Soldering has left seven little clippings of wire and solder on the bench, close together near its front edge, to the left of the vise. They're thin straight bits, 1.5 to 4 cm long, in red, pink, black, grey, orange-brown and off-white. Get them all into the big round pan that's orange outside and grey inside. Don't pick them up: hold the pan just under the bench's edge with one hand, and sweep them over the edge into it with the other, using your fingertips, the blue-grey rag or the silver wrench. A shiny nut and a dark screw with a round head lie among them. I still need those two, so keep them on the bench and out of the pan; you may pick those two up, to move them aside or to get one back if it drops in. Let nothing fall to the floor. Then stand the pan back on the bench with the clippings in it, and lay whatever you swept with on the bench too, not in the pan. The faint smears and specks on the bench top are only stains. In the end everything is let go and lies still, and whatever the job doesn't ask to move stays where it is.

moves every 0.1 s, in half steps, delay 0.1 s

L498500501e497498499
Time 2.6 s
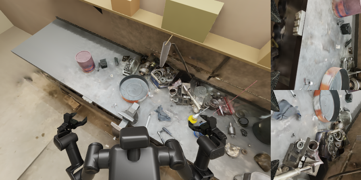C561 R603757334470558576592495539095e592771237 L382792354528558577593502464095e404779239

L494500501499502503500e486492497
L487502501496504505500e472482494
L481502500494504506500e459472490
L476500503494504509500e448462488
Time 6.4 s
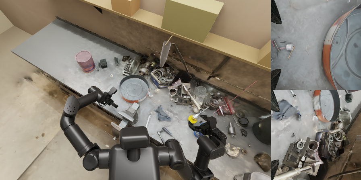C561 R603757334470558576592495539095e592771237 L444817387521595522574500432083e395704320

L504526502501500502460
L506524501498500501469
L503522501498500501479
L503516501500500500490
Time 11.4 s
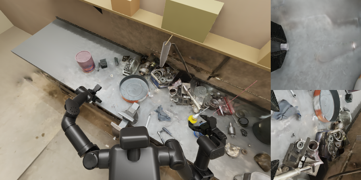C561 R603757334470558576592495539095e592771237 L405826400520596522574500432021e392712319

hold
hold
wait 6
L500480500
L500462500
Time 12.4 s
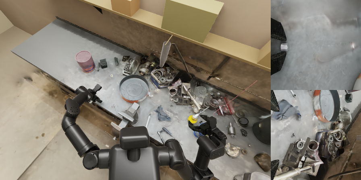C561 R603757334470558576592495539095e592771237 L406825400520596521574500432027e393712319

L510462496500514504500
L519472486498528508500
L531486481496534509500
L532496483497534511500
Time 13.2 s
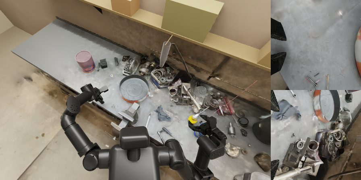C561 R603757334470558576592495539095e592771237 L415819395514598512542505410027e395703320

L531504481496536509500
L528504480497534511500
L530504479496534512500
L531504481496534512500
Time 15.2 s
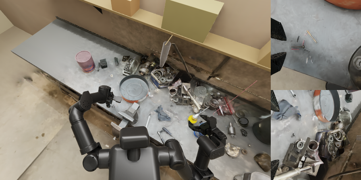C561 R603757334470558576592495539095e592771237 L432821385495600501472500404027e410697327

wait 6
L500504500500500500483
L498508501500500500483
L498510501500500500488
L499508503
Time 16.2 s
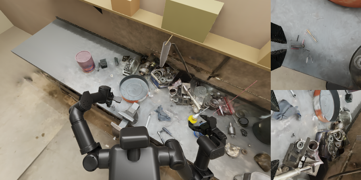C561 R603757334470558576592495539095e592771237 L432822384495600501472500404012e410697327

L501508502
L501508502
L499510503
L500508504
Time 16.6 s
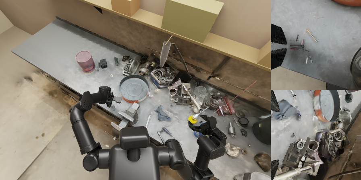C561 R603757334470558576592495539095e592771237 L432824385495600501472499404010e411699327

L501508502
L501510502
L501508502
L501506502
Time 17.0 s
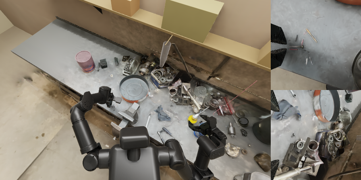C561 R603757334470558576592495539095e592771237 L432826385495600501472499404010e411700328

L502506503
L501506502
L500500500
L500500500
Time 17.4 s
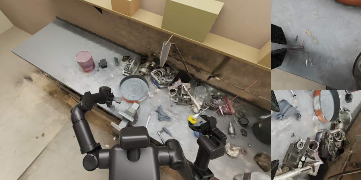C561 R603757334470558576592495539095e592771237 L432826385495600501472500404010e411701328

L500498500
hold
L501500497
L501502497
L502506496
L504506495
L508504495
L512502493
L516500492
L518498491
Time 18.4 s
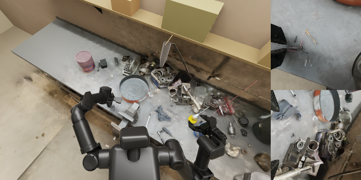C561 R603757334470558576592495539095e592771237 L433826385494600502472500404010e412700328

L516498492
L513502494
L508502497
L504502500
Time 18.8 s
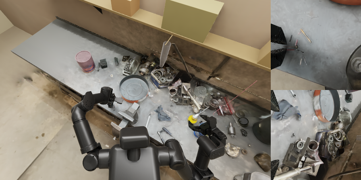C561 R603757334470558576592495539095e592771237 L435826384495600501472500404010e413700328

L503502498
L503502498
L500500500
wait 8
L502500499
L502498499500500500491
L502498499500500500491
L499500498500500500495
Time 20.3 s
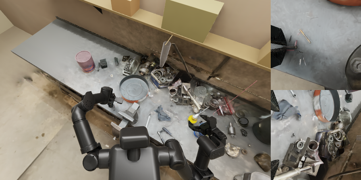C561 R603757334470558576592495539095e592771237 L435826384495600501472500404004e413700328

hold
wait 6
L500482500
L500464500
L491458515502488499499
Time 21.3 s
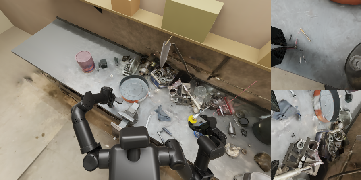C561 R603757334470558576592495539095e592771237 L435824383495600501472499404003e412699328

L483460525502474496499
L478476533503468493499
L476490536505468492499
L473500533505466492499
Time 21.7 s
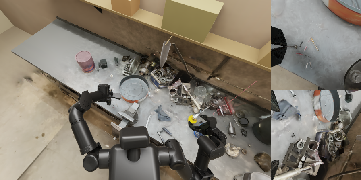C561 R603757334470558576592495539095e592771237 L431818388498600501490501401003e410697327

L475500532503466493499
L475498532503466493499
L475500532502466492499
L473500533502466492499
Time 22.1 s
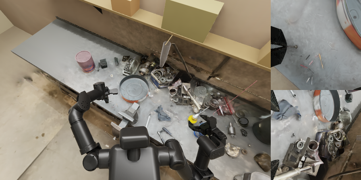C561 R603757334470558576592495539095e592771237 L426818394502600503515502401003e408701327

L473500533503466493499
L475500532503466493499
L475502532505466492499
L473502533505466492499
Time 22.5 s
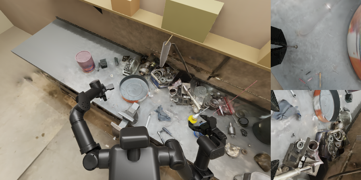C561 R603757334470558576592495539095e592771237 L421819400507600506539503408003e408706327

L472500531503466493499
L473500533503466493499
L478500533503468493499
L481510526501474494499
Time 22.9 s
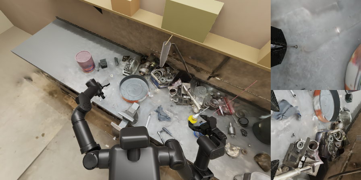C561 R603757334470558576592495539095e592771237 L415819406510599510561502421002e409711328

L487518520501480494499
L492520514502484496499
L496512509501490497499
L501510506
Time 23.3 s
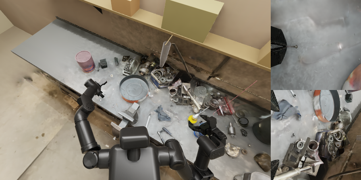C561 R603757334470558576592495539095e592771237 L411822409511599512572500430002e412717329

L502512503
L504512502
L505510504
L505510504
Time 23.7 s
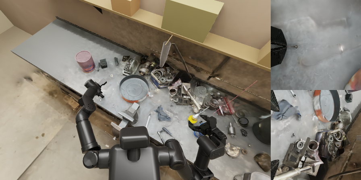C561 R603757334470558576592495539095e592771237 L411824409511599512573500431003e413719330

L504510502
L504508502
L505504504500500500515
L505500504502500499515
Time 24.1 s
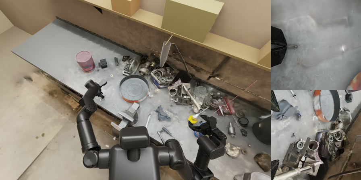C561 R603757334470558576592495539095e592771237 L411826409511599512573500431003e414721330

L504498502502500499512
L503496501500500500505
L505496504
L502498503
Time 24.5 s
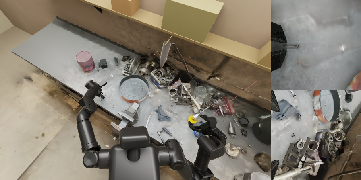C561 R603757334470558576592495539095e592771237 L411826410511599512573500431016e414721330

hold
hold
hold
hold
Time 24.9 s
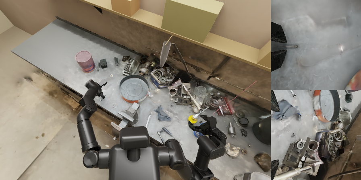C561 R603757334470558576592495539095e592771237 L411826410511599512573500431016e414720330

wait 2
L502482499
L503464501
L532444494503496498511
L560440484505492497511
L577446480504492495508
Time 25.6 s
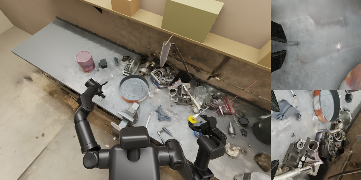C561 R603757334470558576592495539095e592771237 L415819408511599513575501433022e411714329

L574460482502492496500
L568470481502492496500
L540480489
L540480489502496499500
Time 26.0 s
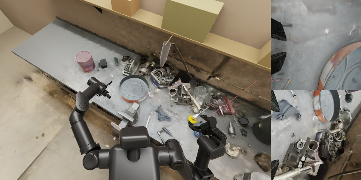C561 R603757334470558576592495539095e592771237 L429812404512598516578501438027e408706327

L553476483502492499500
L572470479502494496500
L540480489
L540482489503496498500
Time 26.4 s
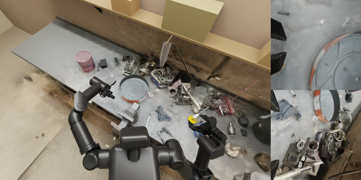C561 R603757334470558576592495539095e592771237 L439808401512598518581501442027e407703327

L553478483503492498500
L571472477502492496500
L539482487
L541484486502496499500
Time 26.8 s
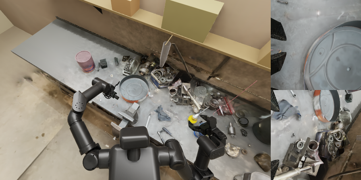C561 R603757334470558576592495539095e592771237 L449805398512597521585501447027e407702326

L552478482502492499500
L570474480502494496500
L543482490
L544486484502498499500
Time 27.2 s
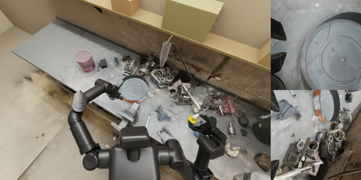C561 R603757334470558576592495539095e592771237 L459801394512597523587501451027e408701327

L555484478503494498500
L571482470503496498500
L541488482
L542492481502498499500
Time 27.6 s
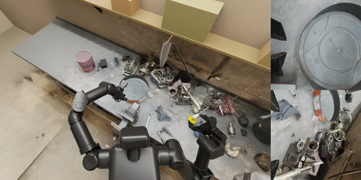C561 R603757334470558576592495539095e592771237 L469798390512596525589501454027e409700327

L552492474502494499500
L568492462501496497500
L543494478
L541498475
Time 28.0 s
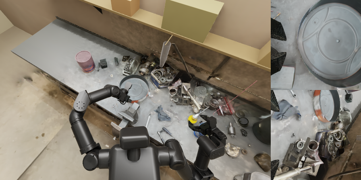C561 R603757334470558576592495539095e592771237 L479797385512596527591501458027e411700328

L554498469500498500500
L570498457502498499500
L541500475
L539502471
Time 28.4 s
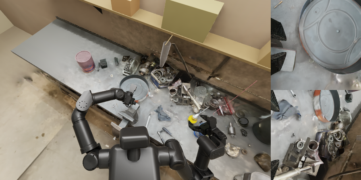C561 R603757334470558576592495539095e592771237 L489796379511595528591501460027e415700329

L551498468500496500500
L569498455499498498500
L542500474
L540500473500498500500
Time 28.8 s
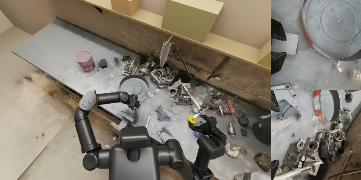C561 R603757334470558576592495539095e592771237 L499796373511595528592501461027e419700330

L551500468
L569500455501500497500e532524510
L541500475e516526507
L542508469499498498500
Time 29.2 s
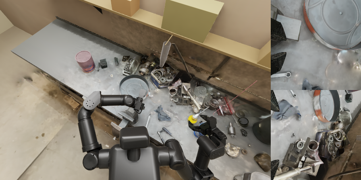C561 R603757334470558576592495539095e592771237 L508795368511595530593501464027e425702332

L553512467
L566516452499500498500
L553534460e536548508
L543550464500500500500e532562506
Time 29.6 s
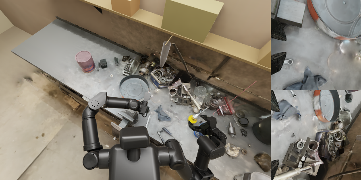C561 R603757334470558576592495539095e592771237 L518798362511595531594501466027e431707333

L541560463
L531558471
L517554482
L510546489e510548496
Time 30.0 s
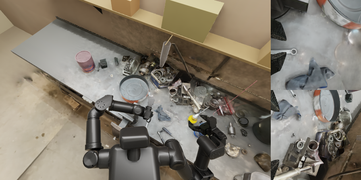C561 R603757334470558576592495539095e592771237 L525809356511595531594500466027e437717334

L508536490e504548495
L509530488
L506518494
L504514495
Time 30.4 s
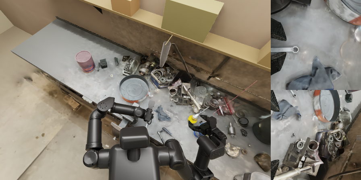C561 R603757334470558576592495539095e592771237 L527815354511595531594500466027e439724333

L505516497e500528496
L504516495e500532496
L505514492
L502510499
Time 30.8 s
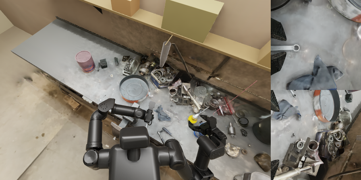C561 R603757334470558576592495539095e592771237 L528818353511595531594500466027e439728333

L502510499
L503512498
L503510498e500522496
L502506499e498518497
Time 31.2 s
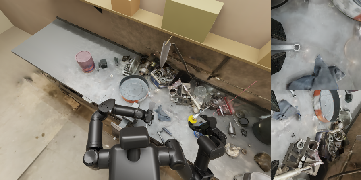C561 R603757334470558576592495539095e592771237 L528820353511595531594501466027e440730332

L502504496
hold
hold
L499504503
L500508504
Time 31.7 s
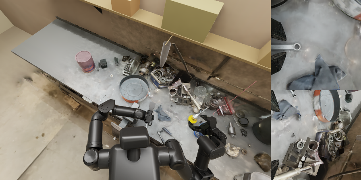C561 R603757334470558576592495539095e592771237 L528820353511595531594500466027e440732332

L501510502
L502510499
L502510499e500518496
L501510502e499520494
